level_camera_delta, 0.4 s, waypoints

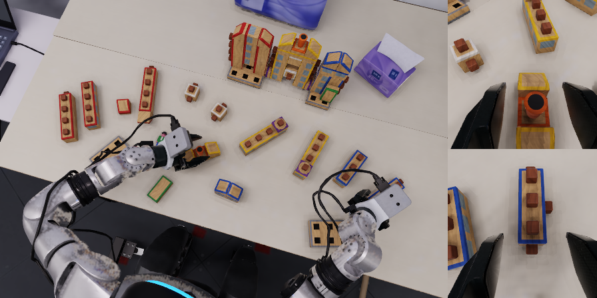R 350 792 108, 58 71 39, 56 0 -83, 55. L -54 789 240, 81 50 31, 36 0 -93, 48. Camera 857, 0 96 29, 100 0 0

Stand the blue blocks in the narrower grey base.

R527545518501500500501 L500500500500500500501
